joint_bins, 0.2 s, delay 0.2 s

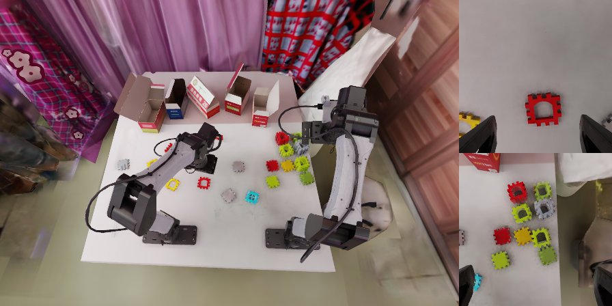R joints -12 78 98 -84 -5 -11, 278 -272 294, 44 1 -90, 2 -100 0, 98. L joints -27 82 58 -57 -4 -16, 245 122 90, 16 0 -99, -17 -98 -3, 69. Camera -140 3 944, 47 1 -88, 4 -100 0

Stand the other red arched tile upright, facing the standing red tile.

128 128 128 128 128 128 255 131 147 139 112 137 128 181
